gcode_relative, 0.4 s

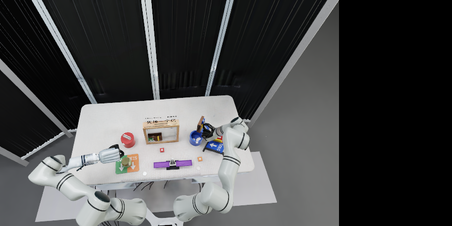R 506 -291 117, 93 37 -6, -7 3 -100, 7, tips -13 100 102, -31 110 130, -29 87 77, -41 86 60, -60 81 54. L 346 248 163, 51 -11 -85, -20 -98 0, 19, tips 16 95 109, 41 112 136, 36 84 80, 49 85 63, 64 81 53. Camera -121 -46 1233, 55 -2 -83, -6 -100 -1

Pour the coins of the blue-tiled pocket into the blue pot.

T1 G91 G1 X-9.7 Y-12.6 Z-4.4 A6.0 B6.9 C-12.4 S0.0
T2 G91 G1 X0.0 Y0.0 Z0.0 A0.0 B0.0 C0.0 S17.6
